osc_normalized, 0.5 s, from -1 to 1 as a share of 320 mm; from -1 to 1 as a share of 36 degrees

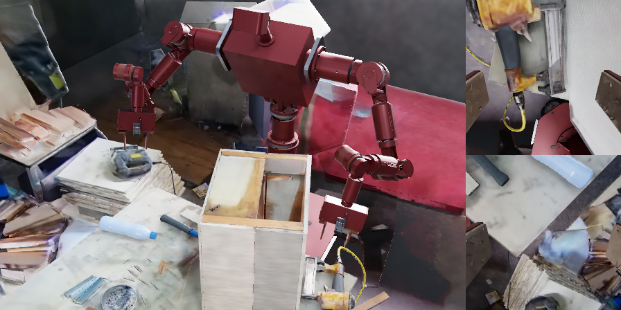R 331 -416 309, 25 2 -97, 61 -78 15, 74. L 371 422 219, 16 -13 -98, 19 -97 16, 74. Camera 1680 739 1450, -73 -39 -56, -47 88 0

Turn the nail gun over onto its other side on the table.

[0.000, 0.000, 0.000, 0.000, 0.000, 0.000, -1.00, 0.000, 0.082, -0.204, -0.078, -0.208, 0.160, -1.00]
